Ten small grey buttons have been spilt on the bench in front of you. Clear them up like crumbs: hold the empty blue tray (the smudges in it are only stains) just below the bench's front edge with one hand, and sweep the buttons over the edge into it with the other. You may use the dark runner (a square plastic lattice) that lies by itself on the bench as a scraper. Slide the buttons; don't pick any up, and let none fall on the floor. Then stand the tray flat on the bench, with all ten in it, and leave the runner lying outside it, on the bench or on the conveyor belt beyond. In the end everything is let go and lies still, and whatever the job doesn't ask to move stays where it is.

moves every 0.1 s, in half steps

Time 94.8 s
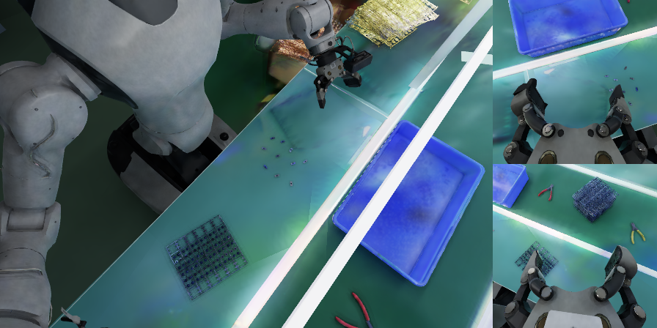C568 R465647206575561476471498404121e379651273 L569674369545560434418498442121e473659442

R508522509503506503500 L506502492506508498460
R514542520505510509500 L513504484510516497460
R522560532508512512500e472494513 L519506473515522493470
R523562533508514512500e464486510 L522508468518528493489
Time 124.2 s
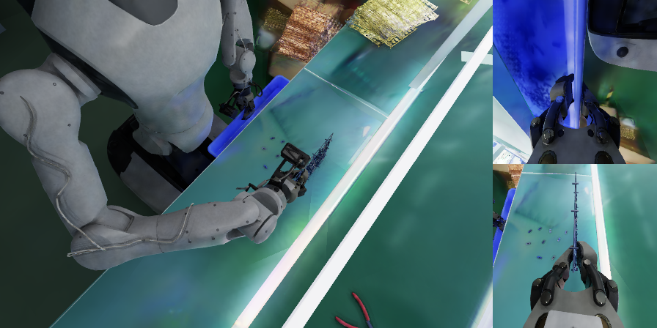C568 R537685318560551562576490435005e423651266 L495742398511593465424530557006e482626474

R477502519
R465502527
R453504537
R447504542
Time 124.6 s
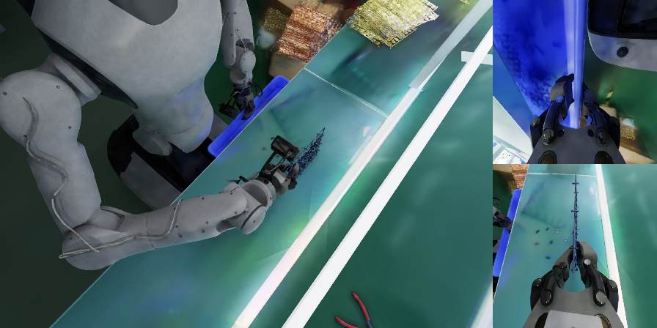C568 R530685324560551562575490435005e418652266 L495742398511593465424530557006e482626474

R444502548
R442502549
R441504548
R441504548
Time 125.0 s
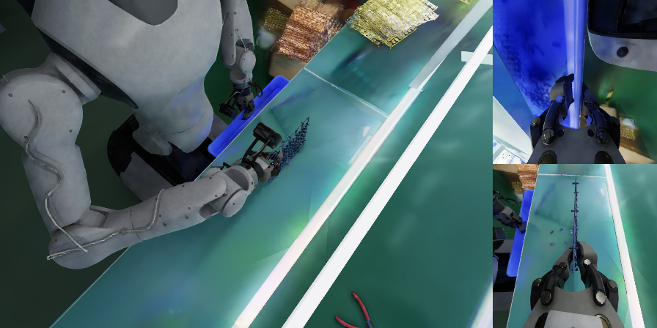C568 R519685333560551562575490435005e409654267 L495742398511593465424530557006e482626474

R439502549
R438502550500498503496
R439504549
R442504549
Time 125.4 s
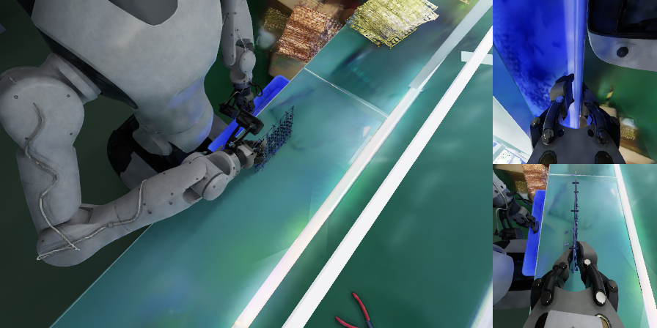C568 R508685342560552561576490435005e402654268 L495742398510593465424530557006e482626474

R444504548503498503496
R444504545504498507496
R451504539506500510496e470508517
R456504535509500511496e475510516
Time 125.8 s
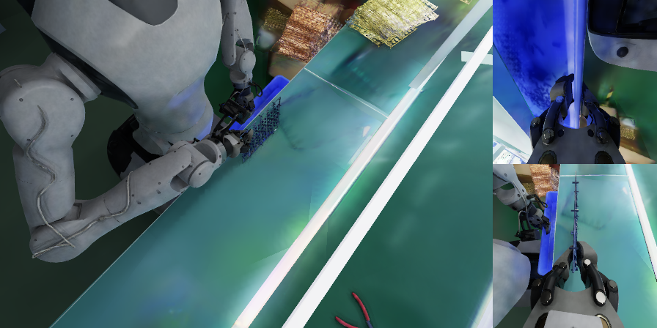C568 R498685350557552563576495435005e396655270 L495742398510593465424530557006e482626474

R462504530512500514496
R465504527510498515496
R470506523509500513496
R470506523508500512496
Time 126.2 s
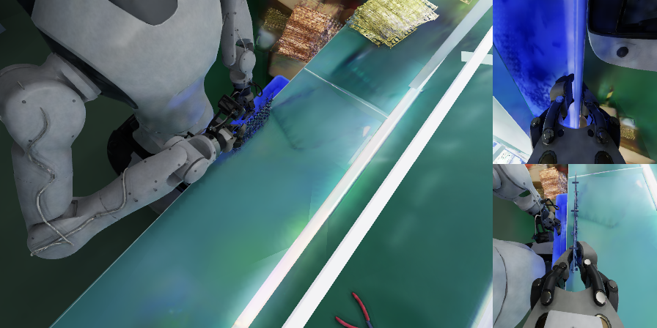C568 R493684354553552567576505435005e394656272 L495742398510593465424530557006e482626474

R468506524505498509496
R470506523504498507496
R474504519
R479502515
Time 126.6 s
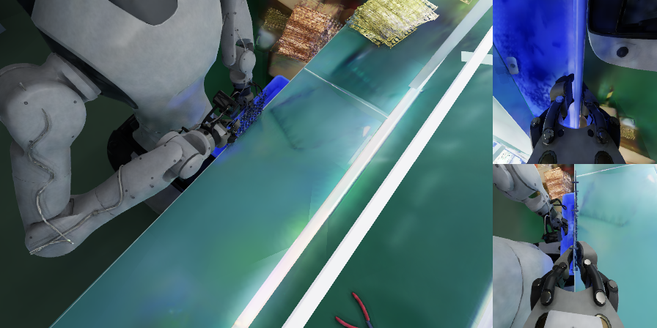C568 R488684359551552568576511436005e392656273 L495742398510593465424530557006e482626474

R488490508503500503496
R498480501504500505496
R518462487504500505496
R532448478504500502496
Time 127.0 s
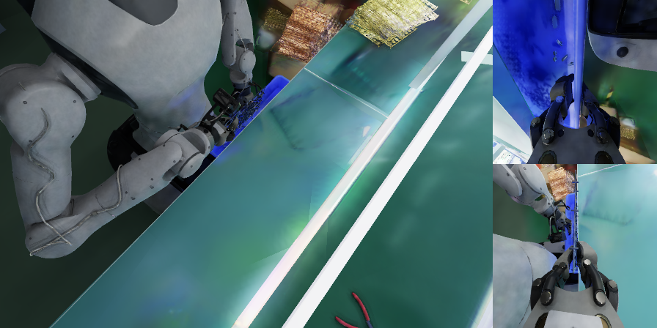C568 R487680358548553570575516436005e393656272 L495742398510593465424530557006e482626474

R539446472503502500496
R538454473e530504498
R525472484e518506503
R512486495
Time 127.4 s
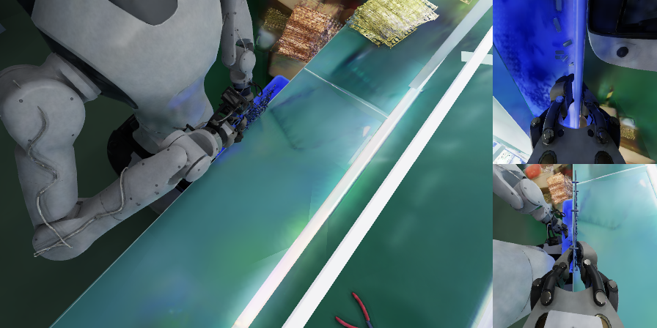C568 R493673354548553570575517436005e398656271 L495742398510593465424530557006e482626474

R501496502
R501496502
R501496502
R501496502
R501496502
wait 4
R497502479495500494496 L515500521
R497504456490502488496 L531500539
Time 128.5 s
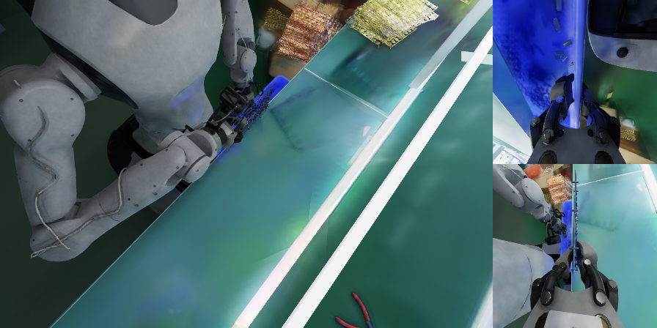C568 R493672352550552569575513436005e396655270 L496742400510593465424530557006e483625475

R495510441486504486496 L546500558
R492510444486504486496 L549500561
R491510450487504488496 L544500555
R490510451488504489496 L539502559
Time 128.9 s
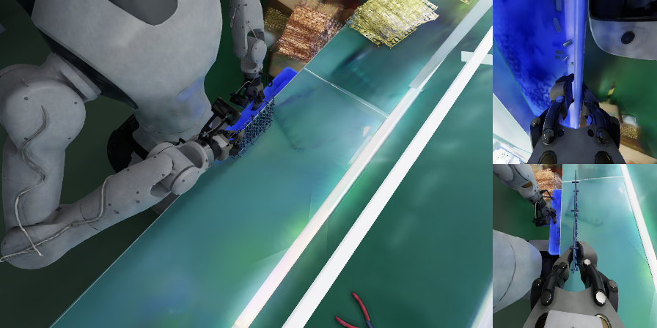C568 R492673341557552563575498433005e388649266 L505741411510593465424530557006e489618477

R490508448487504488496 L536502564
R491510450487504488496 L536502567
R489510449487504488496 L525502570
R487512448485504489496 L517502575
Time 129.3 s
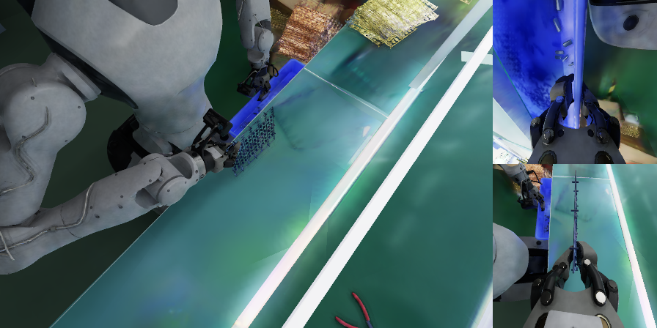C568 R491674332565551557572484432005e380641263 L511742423511593464424531557006e492612479

R485512452485504489496 L511502575
R481514453485504489496 L501502572
R477516451485504489496 L495502575
R478518453485504489496 L489504577
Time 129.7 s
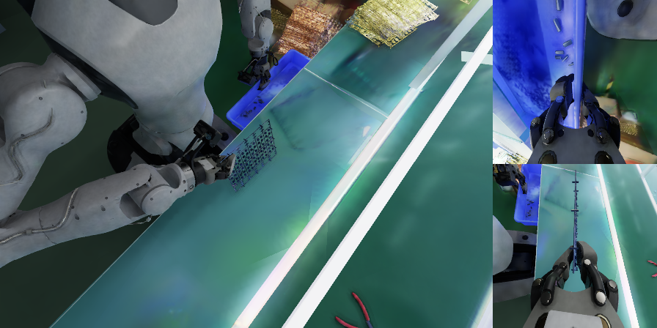C568 R489676322571549550568470433005e373632261 L510742437510593465424530557006e492608480

R475518455485504489496 L481506574
R470520455485504489496 L473506570
R468522459484504490496 L468506567
R468522459484504490496 L458506562
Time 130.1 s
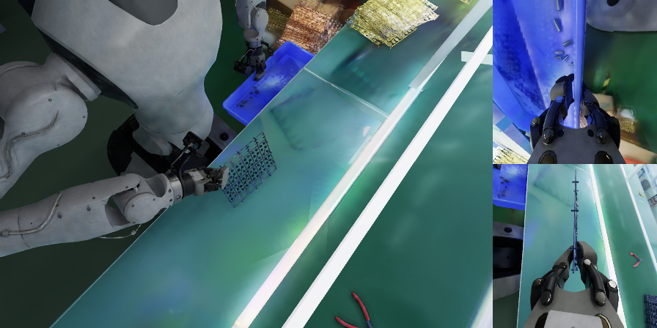C568 R484678314578546543562456435005e367621260 L506743450511593465424531558006e490606480

R466522460485504489496 L453506559
R466524460485504492496 L449506557
R465524462485504492496 L447506558
R466522460485504489496 L446504557
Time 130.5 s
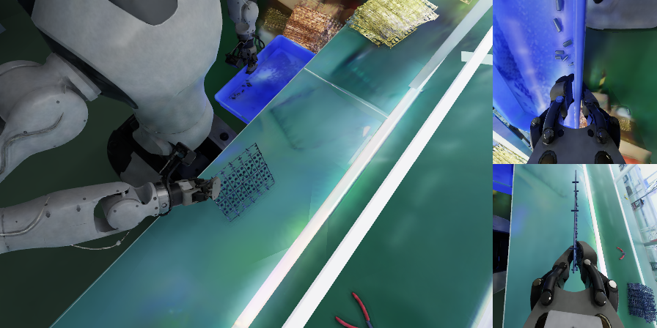C568 R480680307583543536556445438005e365612259 L498744459511593465424531558006e486606480

R465524462485502492496 L444504555
R466524460485502492496 L443500554
R467522458484504487496 L443496554
R468522462485504489496 L446494551
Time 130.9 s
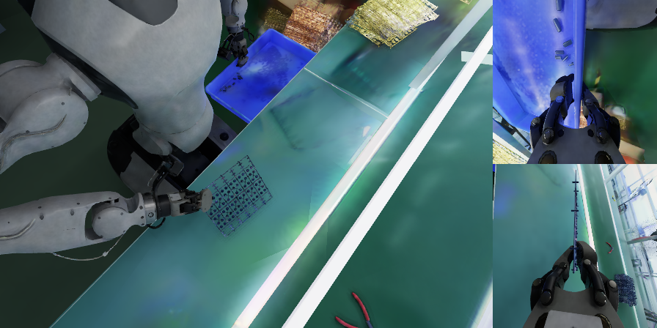C568 R474684298588537529547432444005e364606259 L486744470511593465424531557006e481605480

R464526460485504492496 L448478547
R463526453482504489496 L453460543
R469524463488504492496 L463466534
R472524466489504493496 L480454520
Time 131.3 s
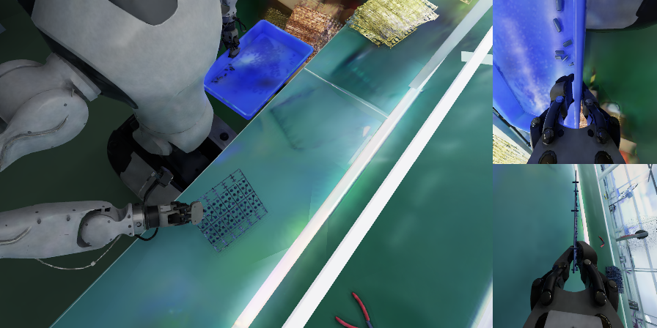C568 R469688289592532523539423450005e364604259 L478737476510593465424530557006e479600480

R473522462487502490496 L491436511
R473524465488502492496 L492436512
R475524464489504493496 L495436510
R475526464489504493496 L501430504
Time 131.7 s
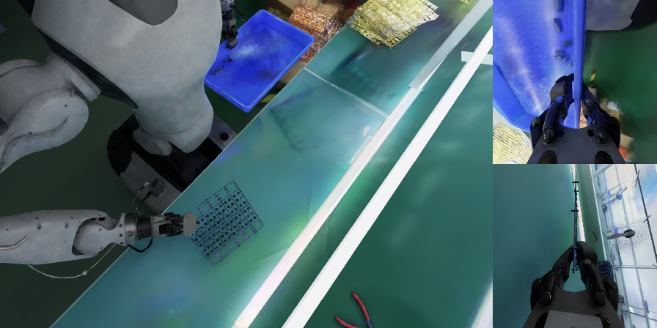C568 R465691283594528519533417455005e364605259 L477726477511593465424530557006e481590480

R475526464489504493496 L503430503
R475526461488504492496 L512434495
R471530456487504490496 L524436485
R476526465490502495496 L524452485
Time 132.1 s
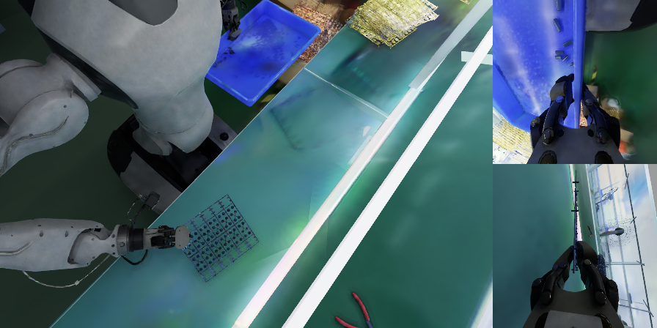C568 R460696273597522514526411463005e363609260 L480712475511593465424530557006e488576478

R478526468492502496496 L530470477
R477526464491504492496 L544478465
R479528466489504493496 L549480459
R481530474492502496496 L546488458
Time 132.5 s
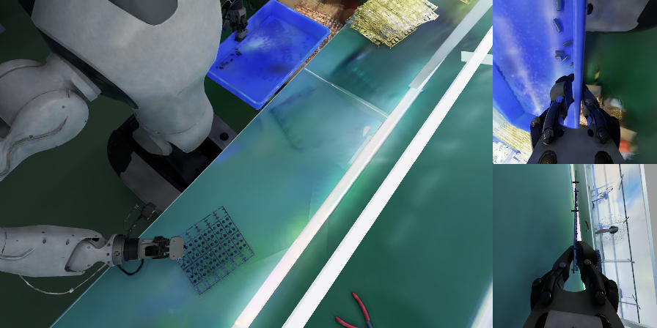C568 R456701266598519510521407469005e363614261 L488708468510593465424530557006e492571476

R485528479493502495496 L549494456
R488526479495502497496e491534518 L552494450
R492522488e491528518 L551496449e532492491
R492520496 L551500449e535496491
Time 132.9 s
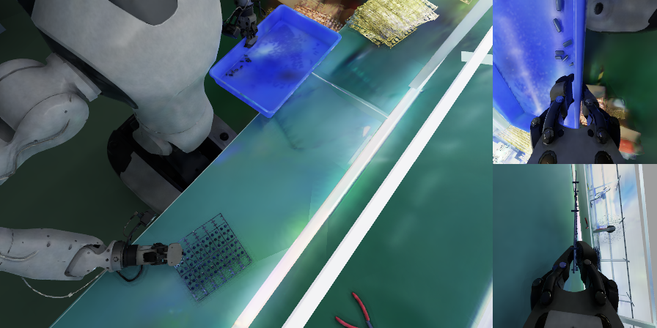C568 R454705263598517509519406471005e362619263 L498707458510593466423530557006e496568474

R495518504 L547500447
R497512503503500500534 L548500449
R495506504504500502534 L551500446
R497504503504502505526 L551500446
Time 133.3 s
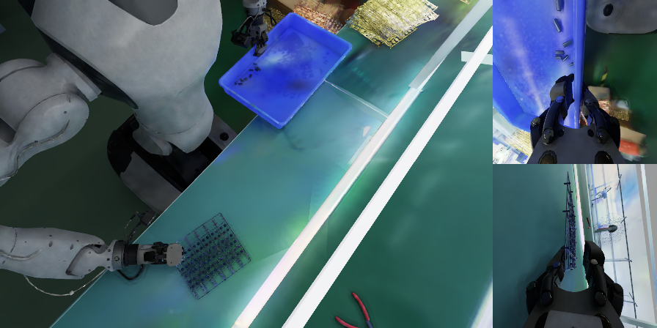C568 R454707263598517509519407469034e362621264 L507708447510594466423529557006e500569474

R494506505508500506507 L550498444
R489508509512500508500 L551500443e529508497
R488508510511500509500 L550500442e531512497
R487508516512498511500 L540500439
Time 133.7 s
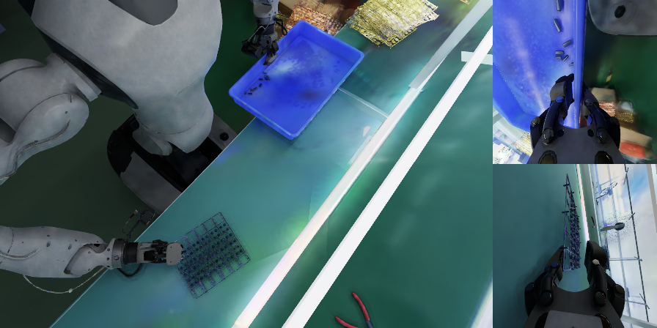C568 R453708265597522510524411462037e362619263 L516708437510594466423529557006e504571473

R486510517516498513500 L538500436
R484510519516500513500 L540500432
R480504520516500513500 L534500429
R477500522516498513500 L530500427
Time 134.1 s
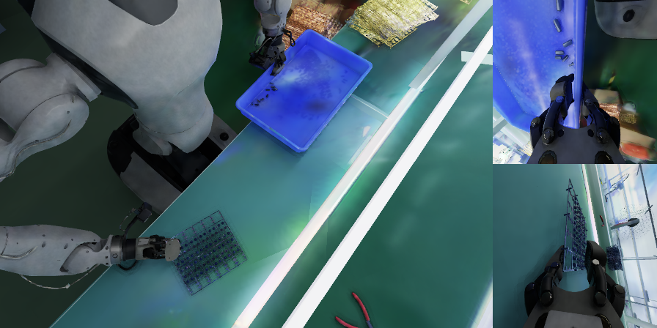C568 R450709268595528513531417453037e362616262 L521708426510594467423529557006e507575474

R476498521515498511500 L526500428e539528493
R474486519511500509540 L524502427e545530491
R473476518509500508540 L522504427
R473476515506498508540 L519502429
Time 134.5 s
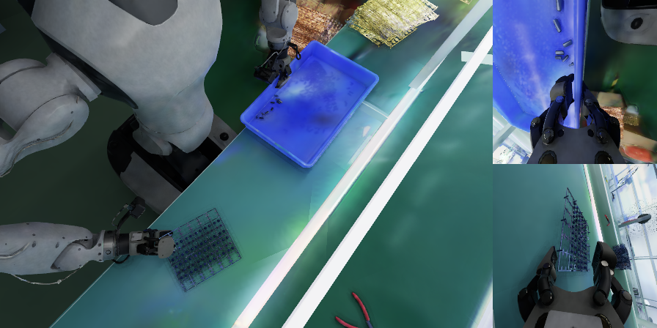C568 R446706273593533516536424445075e363608260 L526709411510594466423529557006e516582472

R472470513504498505523 L524502427
R472464510501498502511 L523508425
R478476508 L517506443
R487492503 L513508460
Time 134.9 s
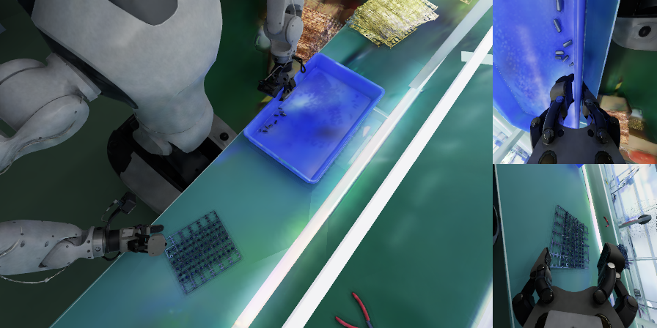C568 R442700274593533517537425445092e365600258 L529711399510593466424529557006e524590469

R496500501 L513514468
R497500500 L511514475
L508514485
L507512496
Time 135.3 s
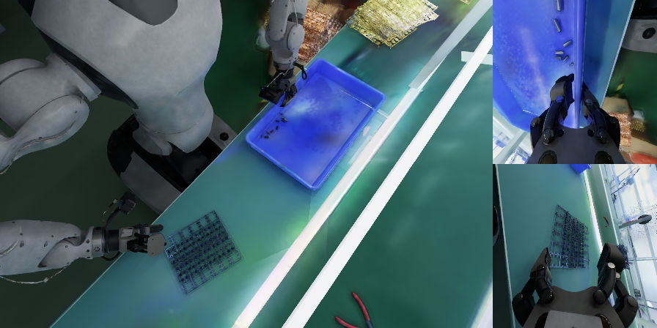C568 R442700274593533517537425445092e365600258 L530713395510593465424530557006e528593467

L503510500
L501506502500498500540
L501504502500500500540
L500504503503500500535
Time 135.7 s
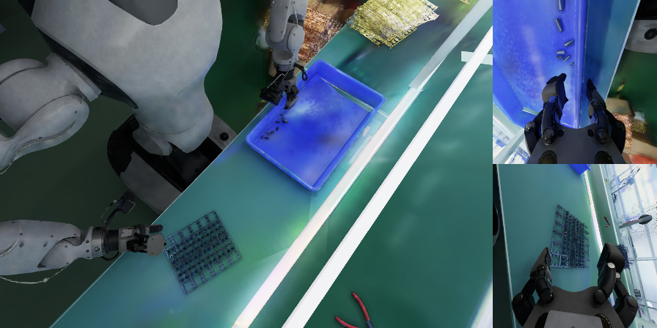C568 R441700274593534517537425445092e365600258 L531714394511593465424531557040e528594466

L498504504503500500516
L498502504501500502505
hold
L501502504
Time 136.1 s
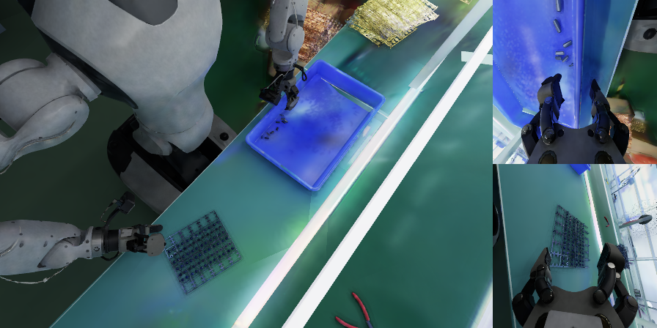C568 R441700274593534517537425445092e365600258 L531714394510593465424530557049e528594466

L503502503
L499484508
L497466515
L503448521
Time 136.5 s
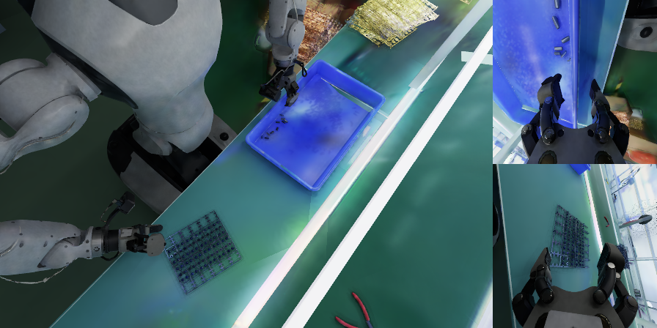C568 R441700274593534517537425445092e365600258 L530710397509594466424529558049e525590469

L509442523
L512462514
L512470511499498498540e478468505
L510468512499500498540e477466504
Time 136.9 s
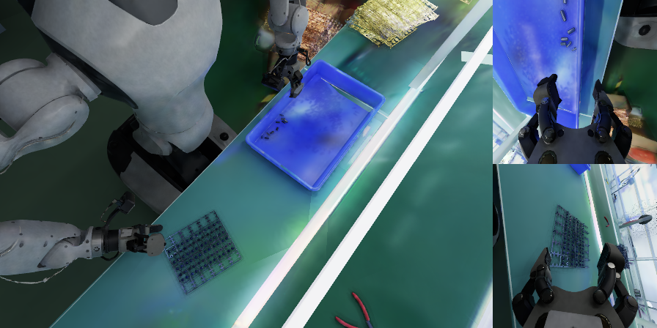C568 R441700274593534517537425445092e365600258 L532703400510593465423530557062e518584472

L508472519500500500530
L507476515500500500512
L510482512
L509486508
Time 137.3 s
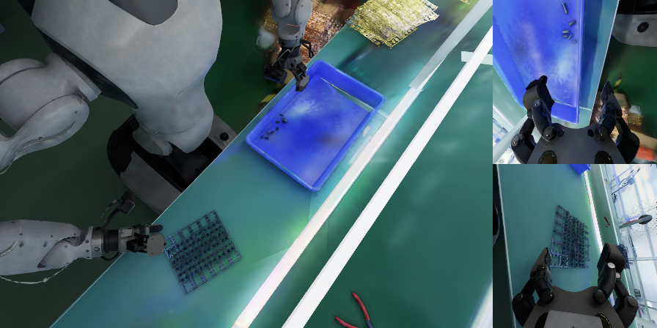C568 R441700274593534517537425445092e365600258 L533698404510593466423529557093e512578473

L508488506
L508490506
L508490506
L508490506
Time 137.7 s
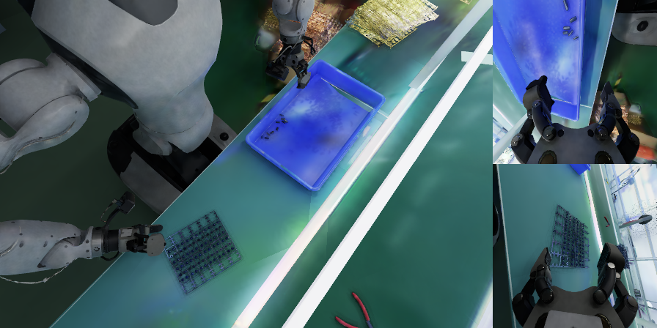C568 R441700274593534517537425445092e365600258 L534696405510593466423529557093e510577473

L510490505
L507494502
L506498500
hold
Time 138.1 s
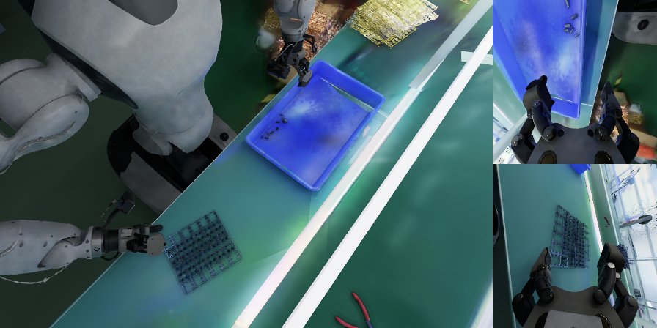C568 R441700274593534517537425445092e365600258 L535695406510593466423529557093e509576474

hold
hold
hold
hold
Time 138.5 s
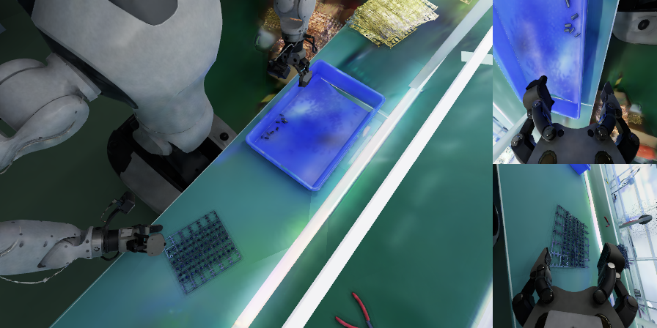C568 R441700274593534517537425445092e365600258 L535695406510593466423530557093e509576474

hold
hold
hold
hold
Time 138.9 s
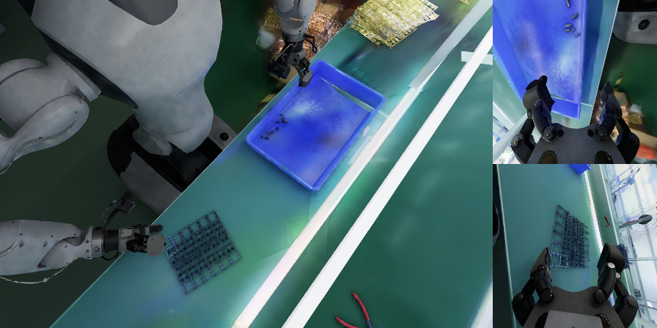C568 R441700274593534517537425445092e365600258 L536695406510593465423530557093e509576474

hold
hold
hold
hold
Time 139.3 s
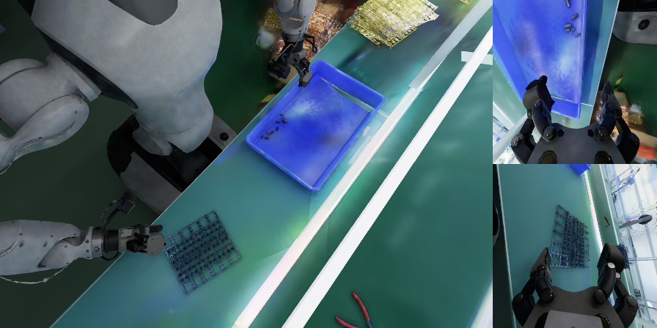C568 R441700274593534517537425445092e365600258 L536695406510593465423530557093e509576474

done
